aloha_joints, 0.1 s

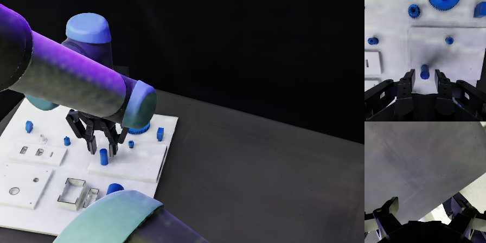R joints -204 -117 116 -89 -90 18, 328 -248 311, -1 1 -100, -67 -75 0, 85. L joints -188 -80 125 -136 -90 -18, 465 315 67, 0 0 -100, 16 -99 0, 34. Camera -317 -148 911, 71 26 -66, 34 -94 0
[-3.289, -1.391, 2.188, -2.366, -1.571, -0.313, 0.40, -3.555, -2.035, 2.023, -1.545, -1.568, 0.312, 1.00]

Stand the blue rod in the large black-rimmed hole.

[-3.289, -1.367, 2.197, -2.400, -1.571, -0.313, 0.40, -3.555, -2.035, 2.023, -1.545, -1.568, 0.312, 1.00]
